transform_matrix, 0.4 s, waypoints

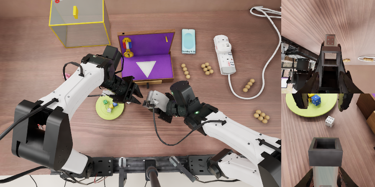R 228 -14 76, 23 66 -72, 94 -34 -1, 22. L 247 39 131, -26 -67 -70, 94 -33 -4, 23. Camera 63 33 785, 30 0 -95, -1 -100 -1
right matrix: 0.254 0.939 0.233 0.228 0.669 -0.344 0.658 -0.014 0.698 -0.011 -0.716 0.076; gripper: 0.022
left matrix: 0.202 0.943 -0.263 0.247 0.667 -0.329 -0.668 0.039 -0.717 -0.041 -0.696 0.131; gripper: 0.023

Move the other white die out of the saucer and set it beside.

right matrix: 0.253 0.939 0.231 0.228 0.670 -0.343 0.659 -0.014 0.698 -0.012 -0.716 0.076; gripper: 0.011
left matrix: 0.621 0.695 -0.363 0.255 0.541 -0.715 -0.444 0.088 -0.568 0.079 -0.819 0.111
